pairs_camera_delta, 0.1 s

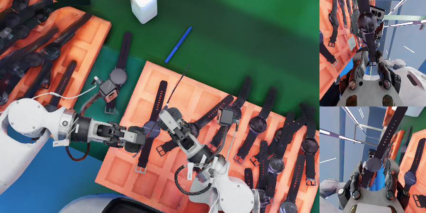R 10 16 1027, -64 -77 2, 6 -3 100, 65. L -43 73 1004, 98 18 2, 5 -21 -98, 18. Camera 1181, 0 -19 -98

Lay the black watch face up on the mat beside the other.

R: position x=+0 y=+0 z=+0 grip=-2 | L: position x=+0 y=+0 z=+0 rotation rx=+0.0 ry=+0.0 rz=-0.1 grip=-14
